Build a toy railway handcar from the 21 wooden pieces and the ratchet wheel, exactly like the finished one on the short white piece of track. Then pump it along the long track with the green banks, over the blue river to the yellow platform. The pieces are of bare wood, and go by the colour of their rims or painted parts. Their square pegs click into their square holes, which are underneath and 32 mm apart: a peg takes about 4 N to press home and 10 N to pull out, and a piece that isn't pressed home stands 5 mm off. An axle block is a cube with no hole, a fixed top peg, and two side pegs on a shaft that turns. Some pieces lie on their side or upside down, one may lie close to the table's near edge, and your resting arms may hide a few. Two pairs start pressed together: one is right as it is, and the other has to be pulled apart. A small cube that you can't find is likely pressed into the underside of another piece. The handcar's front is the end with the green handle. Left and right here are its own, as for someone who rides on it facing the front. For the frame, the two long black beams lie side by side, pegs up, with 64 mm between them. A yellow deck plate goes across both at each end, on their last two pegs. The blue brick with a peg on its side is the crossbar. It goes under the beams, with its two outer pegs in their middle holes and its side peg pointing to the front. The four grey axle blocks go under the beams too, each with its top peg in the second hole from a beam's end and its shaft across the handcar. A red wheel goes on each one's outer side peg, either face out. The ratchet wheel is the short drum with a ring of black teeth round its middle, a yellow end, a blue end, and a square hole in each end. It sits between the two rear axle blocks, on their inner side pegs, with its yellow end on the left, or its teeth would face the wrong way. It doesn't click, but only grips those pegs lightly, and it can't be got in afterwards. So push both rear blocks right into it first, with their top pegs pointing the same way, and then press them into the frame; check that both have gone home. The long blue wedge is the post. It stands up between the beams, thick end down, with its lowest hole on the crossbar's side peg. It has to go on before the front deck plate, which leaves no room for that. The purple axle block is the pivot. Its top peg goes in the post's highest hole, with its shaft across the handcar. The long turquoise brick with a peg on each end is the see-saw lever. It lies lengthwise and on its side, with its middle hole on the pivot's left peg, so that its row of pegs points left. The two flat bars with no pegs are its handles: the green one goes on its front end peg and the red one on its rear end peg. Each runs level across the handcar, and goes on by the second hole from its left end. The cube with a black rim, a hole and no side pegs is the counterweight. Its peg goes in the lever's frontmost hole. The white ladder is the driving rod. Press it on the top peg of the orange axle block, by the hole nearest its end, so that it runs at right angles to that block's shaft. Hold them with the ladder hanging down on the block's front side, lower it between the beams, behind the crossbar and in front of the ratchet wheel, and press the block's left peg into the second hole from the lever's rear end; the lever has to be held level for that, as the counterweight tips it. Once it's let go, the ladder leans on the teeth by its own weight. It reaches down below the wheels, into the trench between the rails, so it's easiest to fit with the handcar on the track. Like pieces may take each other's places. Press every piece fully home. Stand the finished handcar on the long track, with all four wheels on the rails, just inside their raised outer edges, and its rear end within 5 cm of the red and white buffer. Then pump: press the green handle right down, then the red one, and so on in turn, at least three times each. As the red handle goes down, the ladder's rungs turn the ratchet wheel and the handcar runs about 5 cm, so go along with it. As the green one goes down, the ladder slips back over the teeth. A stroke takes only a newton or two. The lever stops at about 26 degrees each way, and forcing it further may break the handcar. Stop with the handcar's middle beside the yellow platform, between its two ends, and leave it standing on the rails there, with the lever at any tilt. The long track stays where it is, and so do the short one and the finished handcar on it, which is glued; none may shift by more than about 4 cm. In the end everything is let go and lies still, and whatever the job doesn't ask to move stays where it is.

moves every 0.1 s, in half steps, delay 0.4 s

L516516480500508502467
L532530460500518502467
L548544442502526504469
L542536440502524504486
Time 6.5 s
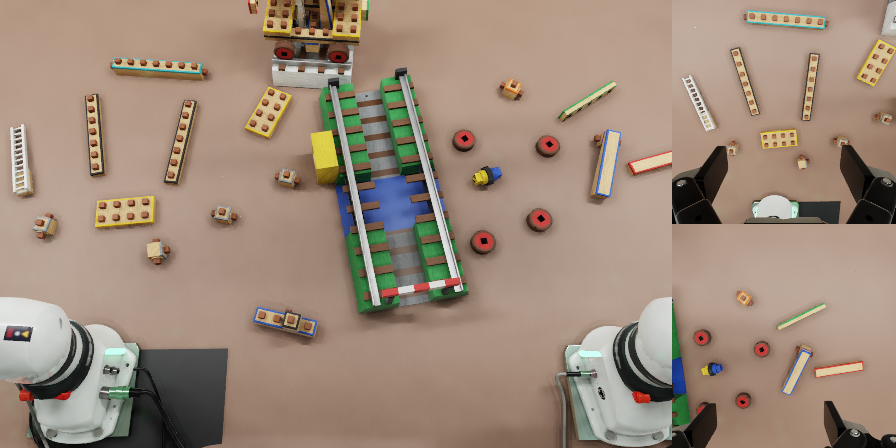C569 R640648414500600496599501513088e639594298 L388645413499600499600501499088e378593295

L540534430504526504500
L536534424504528504500
L540538420506530506500
L532532432504524504500
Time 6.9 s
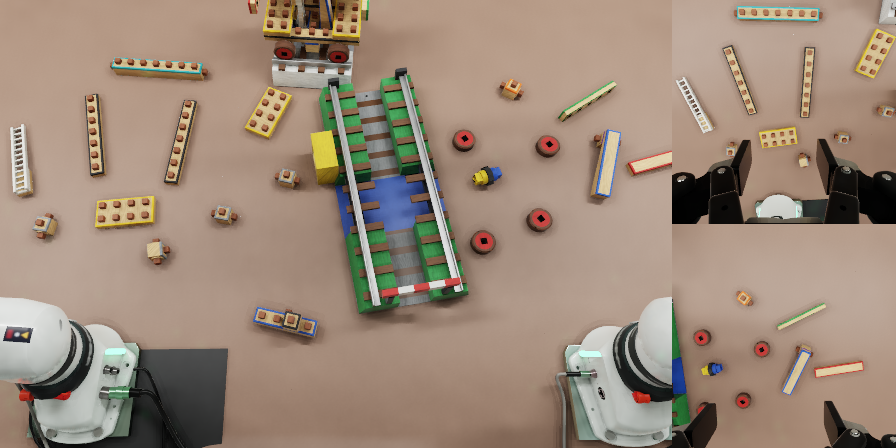C569 R640648414500600496599501513088e639594298 L393650410499600498600501492055e378593293

L534536430504526506500
L534538430504528506500
L538542426504530506500
L530534436506526506500
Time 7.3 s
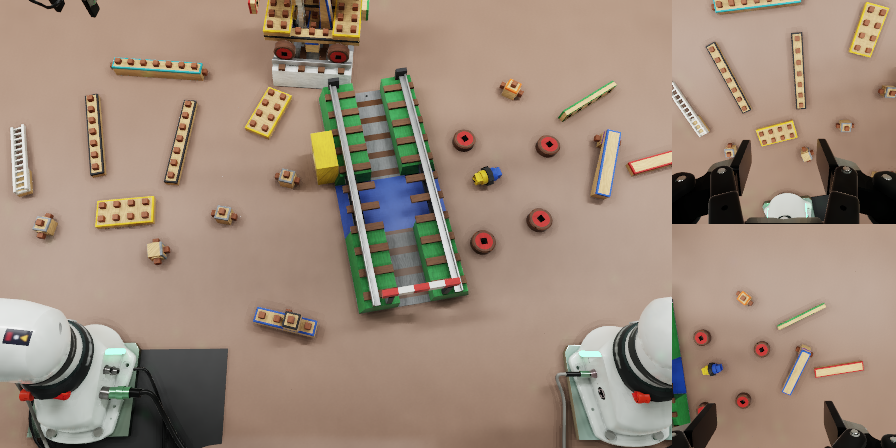C569 R640648414500600496599501513088e639594298 L400656401497600498598502480055e379592285

L532534434506526506500
L532534434506528506500
L536540428504530506500
L528532438504526504500
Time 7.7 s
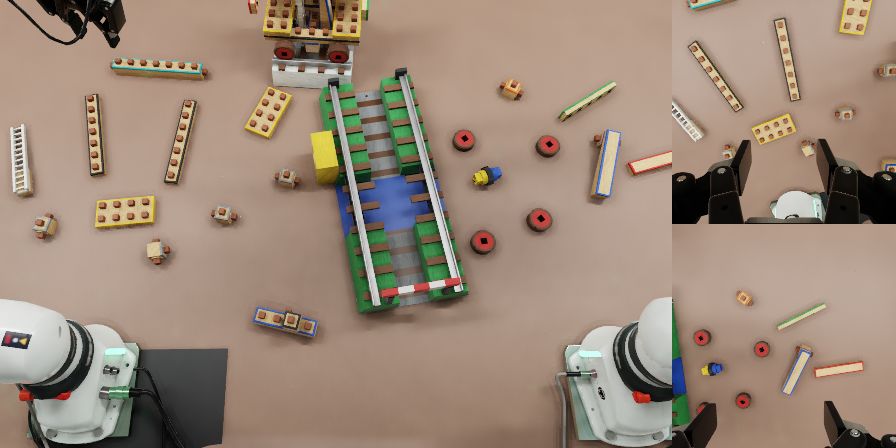C569 R640648414500600496599501513088e639594298 L407662393495600498595504468055e379591278

L530534438504526504500
L532534436504528504500
L540540430504530504500
L532532440504526504500
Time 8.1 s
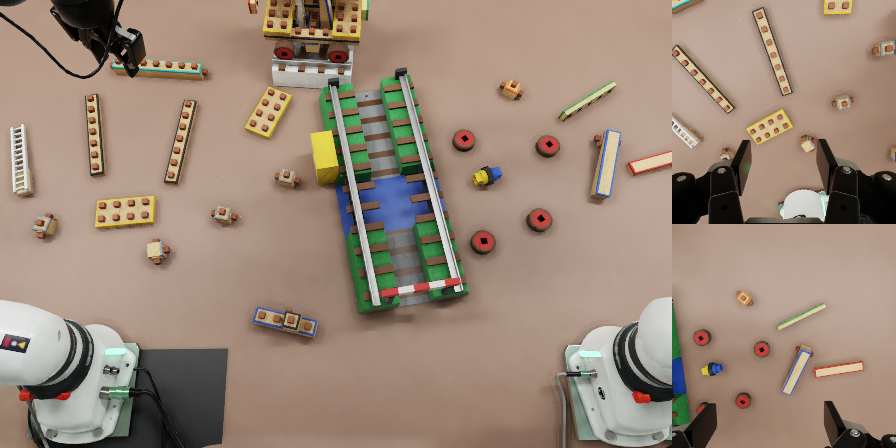C569 R640648414500600496599501513088e639594298 L414669384493600499590506456055e379591272

L534532438504526502500
L534534436504528502500
L540538430504530502500
L534530440504524502500
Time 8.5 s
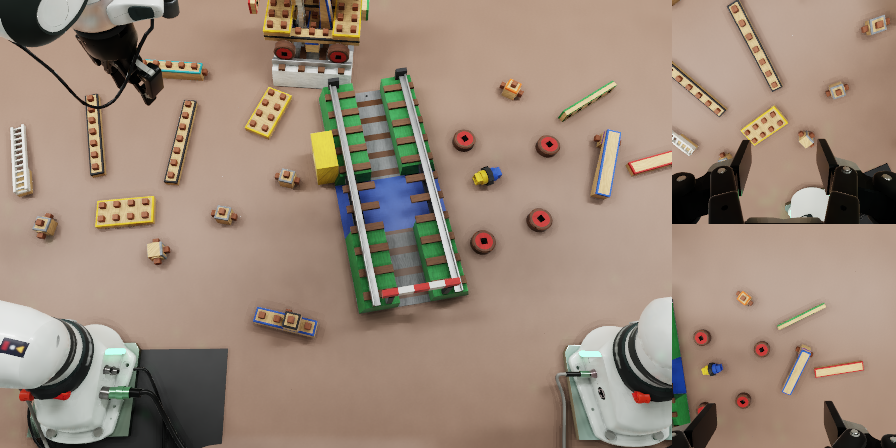C569 R640648414500600496599501513088e639594298 L420675376491600499583507445055e378592267

L536532438502526502500
L538532436502526500500
L544538430500530500500
L536530440500524500500
